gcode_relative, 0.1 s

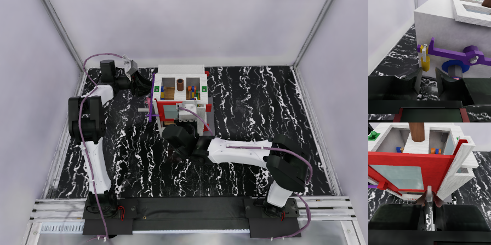R 297 9 183, 97 -2 -25, -1 -100 5, 10. L 498 166 145, 17 -98 -9, -98 -18 9, 36. Camera -183 11 959, 52 1 -86, 0 -100 -1

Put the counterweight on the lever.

T1 G91 G1 X0.0 Y0.0 Z0.0 A0.0 B0.0 C0.0 S0.0
T2 G91 G1 X-2.2 Y9.5 Z6.5 A0.5 B-1.3 C1.2 S0.0
